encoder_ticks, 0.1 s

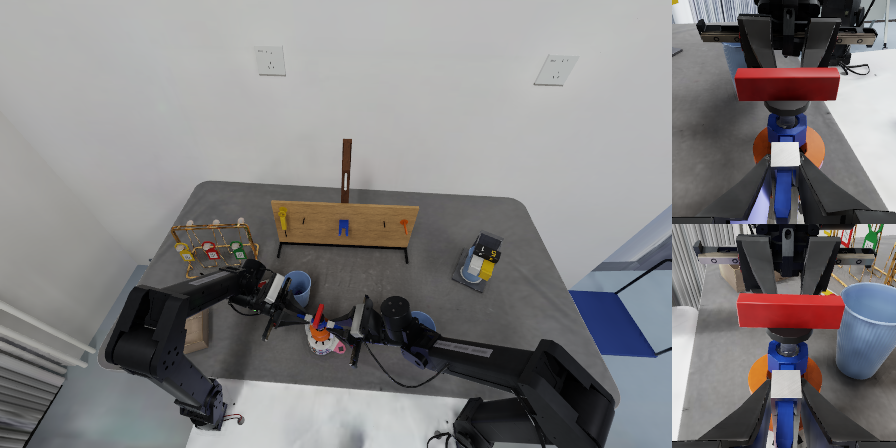R joints 48 79 27 29 -29 -14, 193 27 130, 18 91 -37, 98 -19 0, 16. L joints -9 91 46 -43 73 89, 209 96 130, -17 -94 -30, -98 17 2, 16. Camera -101 2 845, 67 4 -75, 7 -100 1
2590,2944,2351,2380,1720,1893,16,1942,3079,2566,1560,2876,3063,16

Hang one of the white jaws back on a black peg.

2590,2943,2351,2378,1720,1894,0,2012,3152,2632,1313,2868,3336,0
